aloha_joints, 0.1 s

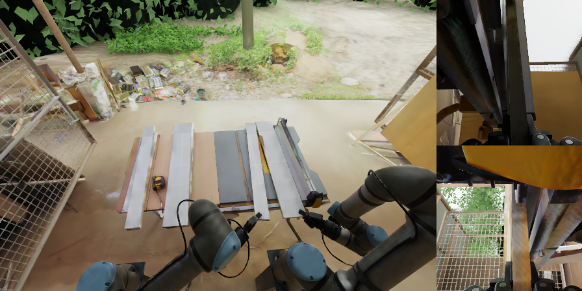R joints -147 -130 -132 -101 162 -93, 234 -494 9, 64 77 0, -1 0 -100, 16. L joints -152 -161 -109 89 99 -91, 236 -273 14, 62 -79 0, 0 0 100, 16. Camera -97 -63 970, 66 -3 -75, -8 -100 -2
[-2.651, -2.814, -1.896, 1.552, 1.721, -1.580, 0.19, -2.557, -2.273, -2.300, -1.758, 2.821, -1.615, 0.19]

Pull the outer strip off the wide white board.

[-2.651, -2.813, -1.897, 1.551, 1.721, -1.580, 0.05, -2.557, -2.273, -2.300, -1.758, 2.821, -1.615, 0.00]
